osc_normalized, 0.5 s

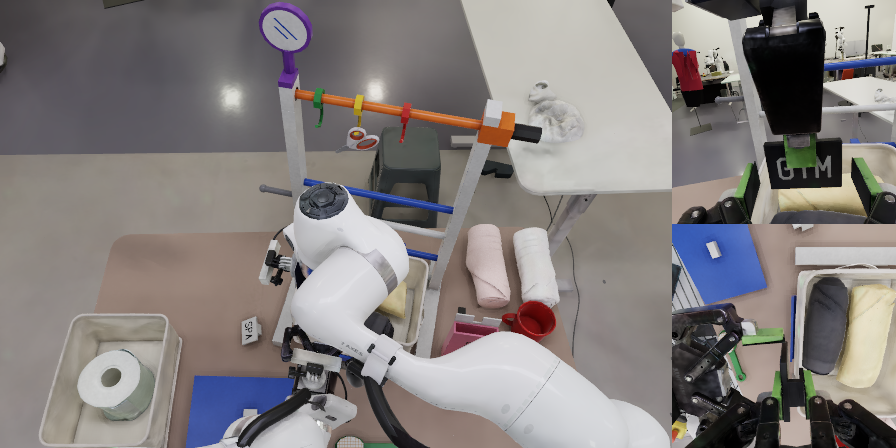R 408 2 328, 0 0 -100, 98 -18 -1, 21. L 402 2 306, 98 -19 -1, -19 -98 0, 83. Camera 3 -10 1233, 55 0 -84, -1 -100 0

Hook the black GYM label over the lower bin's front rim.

[0.000, 0.000, 0.000, 0.000, 0.000, 0.000, 1.00, -0.343, 0.106, 0.024, 0.015, 0.039, 0.011, -0.91]
